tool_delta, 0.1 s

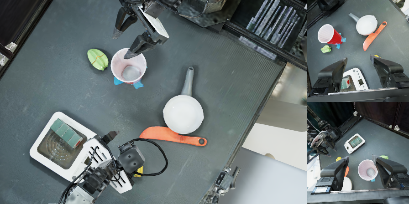R -75 903 288, -69 45 -56, -44 35 82, 63. L -72 991 51, 37 75 55, 57 28 -77, 62. Camera 1156, 0 99 16, 100 0 0

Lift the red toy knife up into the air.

L516507525491488515500
